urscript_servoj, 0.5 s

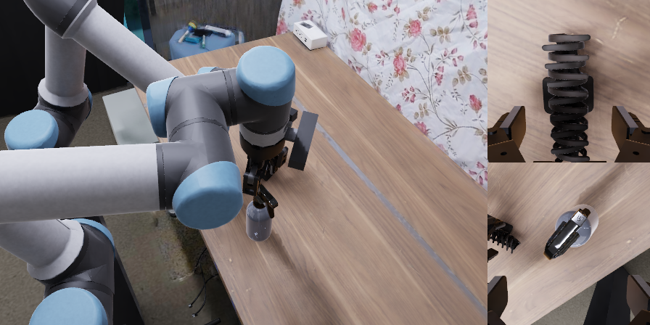R joints -194 -110 117 -100 -73 28, 396 -138 297, 13 27 -95, -65 -70 -29, 85. L joints -213 -70 114 -133 -90 -59, 515 73 52, 0 0 -100, 44 -90 0, 62. Camera 140 -614 887, 29 62 -73, 91 -42 0
servoj([-3.3938, -1.9283, 2.0373, -1.7443, -1.2712, 0.4943]) # right
rq_move(0) # right
servoj([-3.7183, -1.2216, 1.9824, -2.3280, -1.5723, -1.0340]) # left
rq_move(69) # left

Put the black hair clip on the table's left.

servoj([-3.7091, -1.1740, 1.9889, -2.3831, -1.5723, -1.0342]) # left
rq_move(189) # left
